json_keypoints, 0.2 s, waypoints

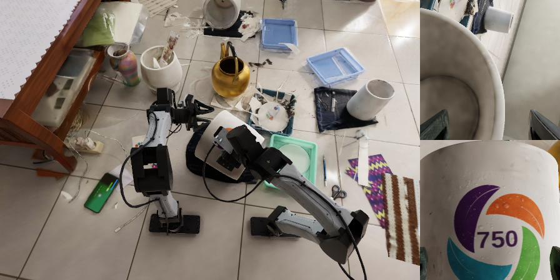R 241 -6 247, 62 32 -72, 73 -56 39, 98. L 375 74 235, 21 -94 -25, 25 -20 95, 63. Camera -129 41 971, 47 3 -88, 3 -100 -2
{"right": {"points": [166.7, -44.6, 333.2, 198.3, 26.8, 224.6, 284.6, -39.8, 270.2]}, "left": {"points": [349.4, 186.8, 265.1, 385.0, 65.2, 273.8, 364.6, 81.9, 195.2]}}

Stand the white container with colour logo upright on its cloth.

{"right": {"points": [176.8, -51.3, 315.8, 205.2, 20.4, 206.4, 292.4, -47.4, 248.5]}, "left": {"points": [349.6, 172.6, 263.9, 373.2, 48.8, 277.4, 359.2, 64.7, 198.0]}}
